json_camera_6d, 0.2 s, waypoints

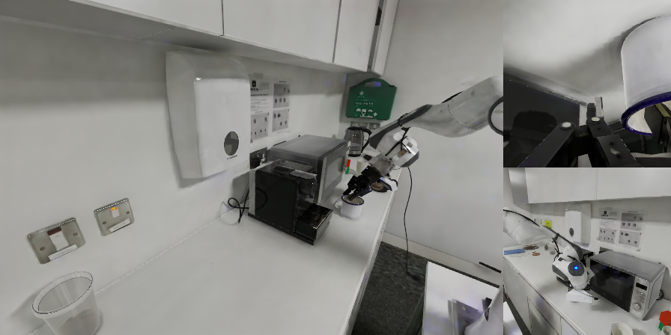R 449 132 968, -64 73 26, 3 36 -93, 40. Camera 546, 0 -93 -36
{"arm": {"position": [0.449, 0.132, 0.968], "rotation": [0.771, 0.586, 0.248, 0.029, 0.356, -0.934], "gripper": 0.040}}

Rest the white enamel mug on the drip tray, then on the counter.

{"arm": {"position": [0.449, 0.132, 0.968], "rotation": [0.771, 0.587, 0.248, 0.029, 0.356, -0.934], "gripper": 0.040}}
